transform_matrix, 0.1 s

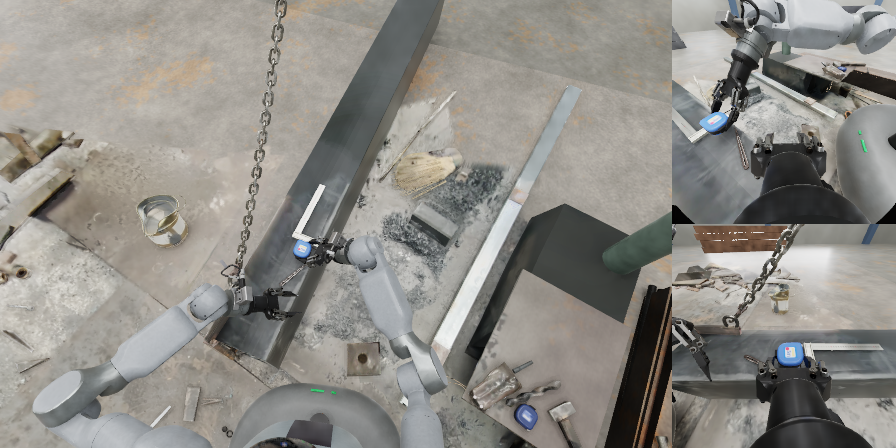R 614 147 337, 18 71 -68, 97 -24 1, 66. L 426 132 352, 27 -70 -67, -93 -36 0, 54. Camera 150 -38 1524, 44 7 -89, 15 -99 0
right matrix: 0.161 0.970 0.181 0.614 0.662 -0.243 0.710 0.147 0.732 0.006 -0.681 0.337; gripper: 0.066
left matrix: 0.238 -0.934 0.266 0.426 -0.624 -0.357 -0.696 0.132 0.745 0.000 -0.667 0.352; gripper: 0.054

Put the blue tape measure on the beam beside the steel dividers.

right matrix: 0.158 0.972 0.176 0.616 0.661 -0.237 0.712 0.160 0.733 0.004 -0.680 0.331; gripper: 0.040
left matrix: 0.221 -0.943 0.250 0.422 -0.627 -0.333 -0.704 0.131 0.747 -0.001 -0.665 0.354; gripper: 0.055
